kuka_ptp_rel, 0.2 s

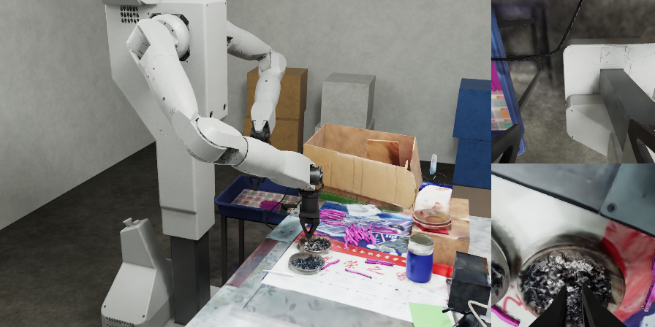R joints -52 -36 92 82 59 44 53, 517 -116 53, 1 -3 -100, -26 96 -3, 13. L joints 43 61 -105 -121 120 11 -59, 224 201 72, -2 0 -100, -1 -100 0, 89. Torso joints -159. Base. Camera 882 -1674 888, -34 88 -34, 93 36 0

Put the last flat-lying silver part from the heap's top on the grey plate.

R: PTP_REL {A1 -0.13, A2 0.22, A3 1.12, A4 -0.71, A5 0.47, A6 -0.51, A7 -1.12}
R: GRIP(13.4)
L: GRIP(89.0)
